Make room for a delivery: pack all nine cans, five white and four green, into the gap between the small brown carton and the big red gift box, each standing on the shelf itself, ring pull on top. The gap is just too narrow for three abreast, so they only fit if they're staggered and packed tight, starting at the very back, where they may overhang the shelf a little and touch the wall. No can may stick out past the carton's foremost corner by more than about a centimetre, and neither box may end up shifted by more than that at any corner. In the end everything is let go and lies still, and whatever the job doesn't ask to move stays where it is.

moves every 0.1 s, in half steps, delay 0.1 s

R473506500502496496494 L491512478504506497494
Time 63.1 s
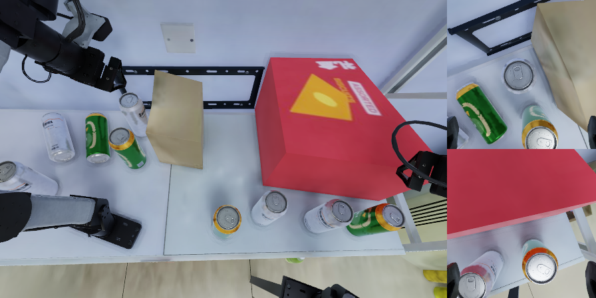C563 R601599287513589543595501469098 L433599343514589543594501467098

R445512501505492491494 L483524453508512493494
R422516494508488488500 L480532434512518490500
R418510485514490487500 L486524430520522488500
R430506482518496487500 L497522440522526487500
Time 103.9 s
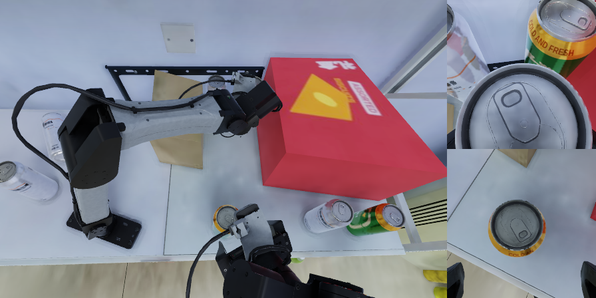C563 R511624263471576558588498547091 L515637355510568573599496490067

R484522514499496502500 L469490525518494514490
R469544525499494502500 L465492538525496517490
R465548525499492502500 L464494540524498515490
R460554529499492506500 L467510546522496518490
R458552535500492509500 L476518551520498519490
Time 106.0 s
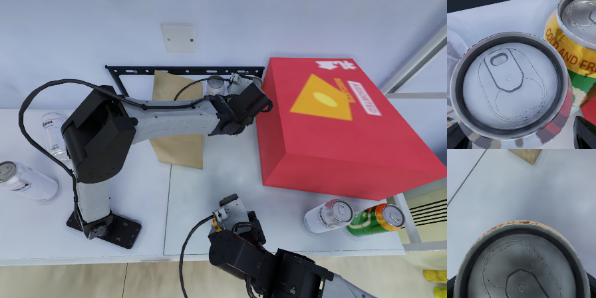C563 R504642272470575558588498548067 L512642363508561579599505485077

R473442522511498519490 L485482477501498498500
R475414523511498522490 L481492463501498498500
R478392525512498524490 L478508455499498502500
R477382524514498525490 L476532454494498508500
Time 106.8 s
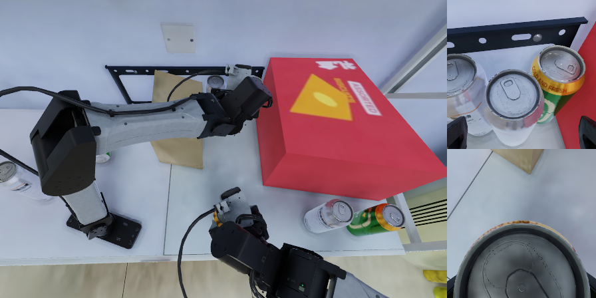C563 R505636274470576557588499548067 L513626358516552584599493485085

R474442529508494515490 L481538468492500512500
R469444529510494516490 L479546471491500513500
R469444529511496519490 L479552471490498515500
R467436530514498521490 L480560474489498517500
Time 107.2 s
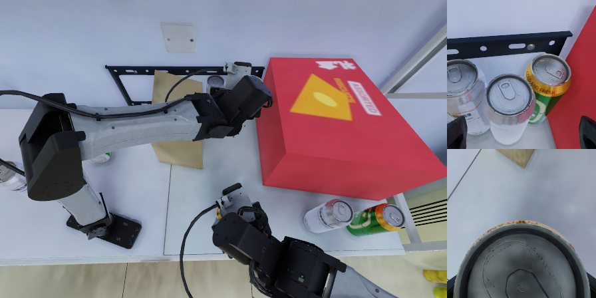C563 R507637276473579555588497548067 L513622356519549585598489485085

R465428534519500523490 L481564477489498517500
R464424535521500524490 L479568480488500519500
R464426535519500523490 L478568482488500519500
R465426534519500523490 L480566483488500519500
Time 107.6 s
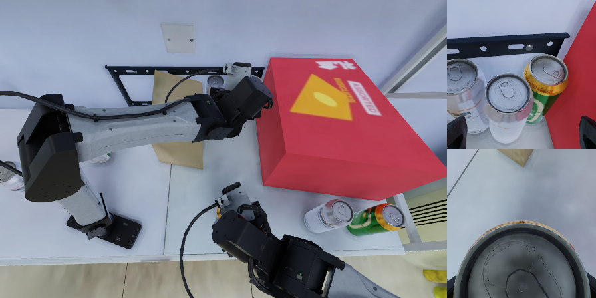C563 R507637276473579555588496548067 L513621355519549585598488485085

R465428534519500523490 L481564484488500519500
R468428533519500523490 L481564484488500519500
R468430533519500523490 L481564484488500519500
R468430533519500523490 L481564484488500519500
R468430533519500523490 L481564484488500519500
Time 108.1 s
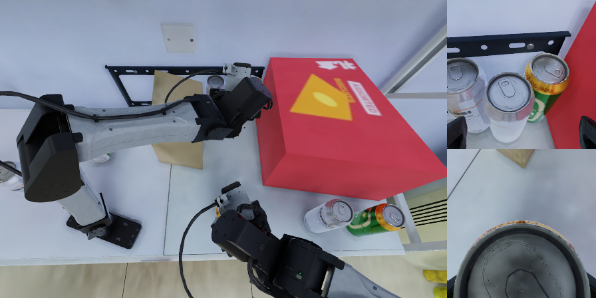C563 R506637276473579555587496548067 L513622355519549585598489485085

R468430533519500523490 L481558484491500518500
R468430533519500525490 L488546487493500514500
R469434529518500523490 L495530493495500509500
R473446522516500522490 L497520496497498505500
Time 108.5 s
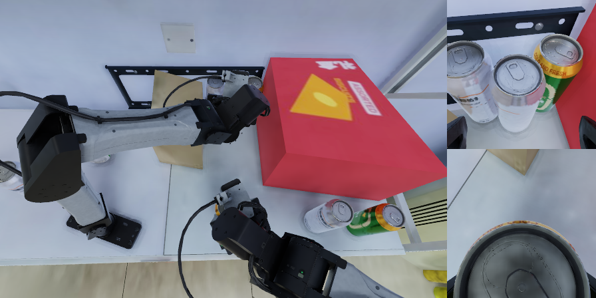C563 R505634278471577556587497548067 L511627353516553583599494485085

R478458516511500517490 L496520498497498505500
R484462514511500514490 L496518498497498505500
R484464514511500514490 L496518498497500505500
R484464514511500514490 L496518498497500505500
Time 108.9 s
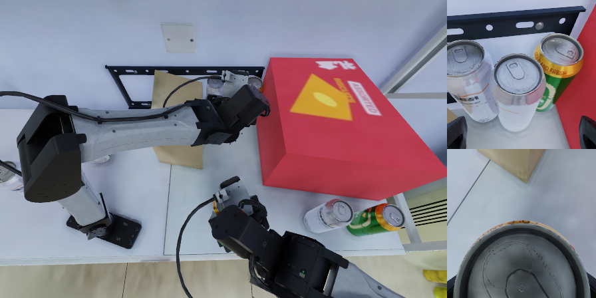C563 R504633279470576557587498549067 L510627353516553583599493485085

R484464514511500514490 L498518499497500505500
R484464514511502514490 L498518499497500505500
R484464514511502514490 L499518497497500505500
R484464514511502514490 L498518499497500505500
R484464514511502514490 L498518499497500505500
R484464514511502514490 L498518499497500505500
R485464512511502514490 L498518499497500505500
R488468510509500513490 L498518499497500505500
R492476507506500510490 L499518497497500505500
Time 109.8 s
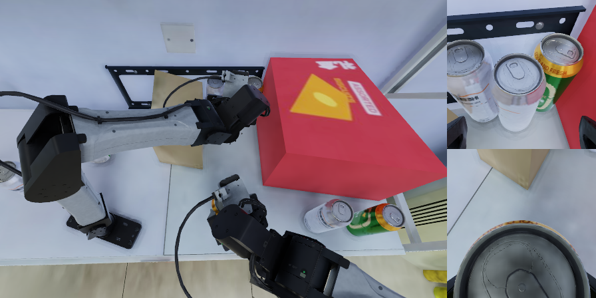C563 R503631280468574559588499548067 L510627353516553583599493485085

R496484503504500506490 L498518499497500505500
R496490503 L498516499
R497492501 L498516499
R497492501 L501516498
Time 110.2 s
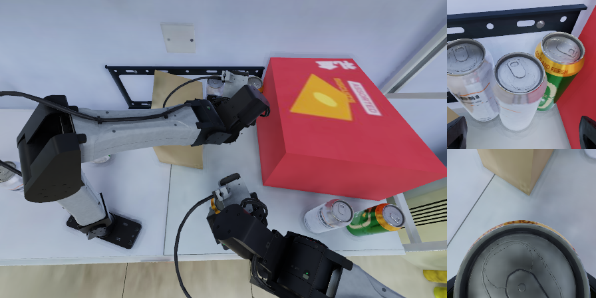C563 R503629280466572560588501548067 L510627353516553583599494485085

R497490501 L498486490499500502507
R497492501 L497458480501500498507
R497492501 L498428472501500494500
R497492501 L480404469499500488500
R497492501 L458392467495500484500
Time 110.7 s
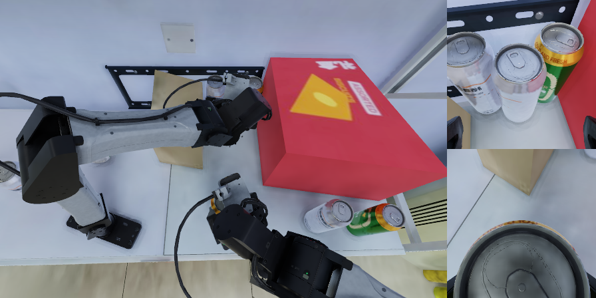C563 R503629280466572560588500548067 L510626350515556582599496484092

R497492501 L449410472493500487500
R497492501 L437442474487500491500
R497492501 L428474479480502494500
R499494502 L413492481476502499500
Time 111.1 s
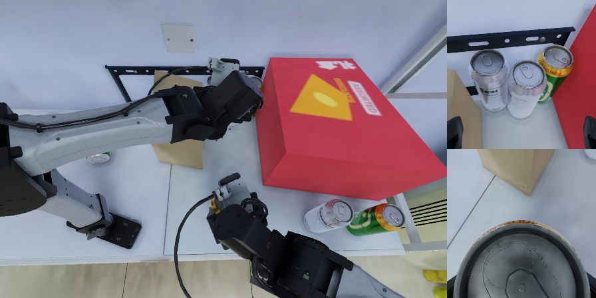C563 R502629280466572561588501548067 L503612346518556581598490485092

R499496502 L433500482479502501500
L436500481479504498500
L434502480478506495500
L415498481476506494500
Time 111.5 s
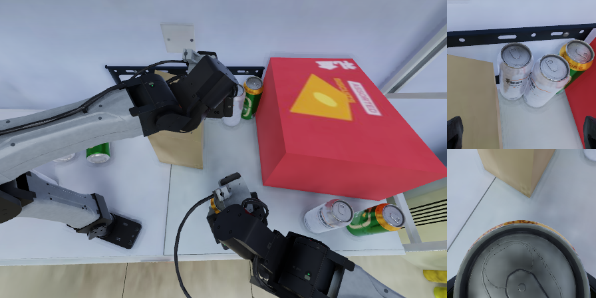C563 R502628280466571561588501548067 L491611344518562576598488487092

L439494483482506495500
L444494478483510494500
L440506476480510494500
L426508473479510494500
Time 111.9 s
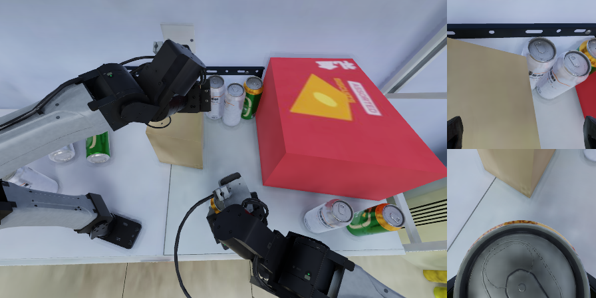C563 R502628280465571561588501548067 L479609343519568571598483490092

L444500478485508495500
L450500475486510493500
L447508473486510493500
L428512470484506492500
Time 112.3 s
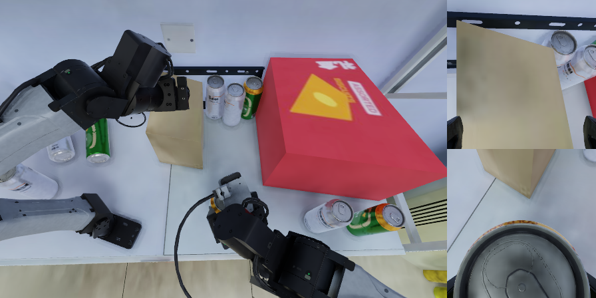C563 R502628280465571561588501548067 L467608341521572567597478493092

L448504474488506494500
L454502472490508493500
L452508471490508493500
L432510470488504492500
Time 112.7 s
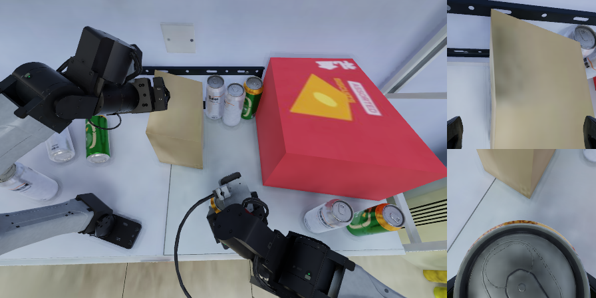C563 R502628280465571561588501548067 L456609339521574563597475497092

L426504465492502494500
L430504462494502495500
L438510459493504496500
L438512459493500496500
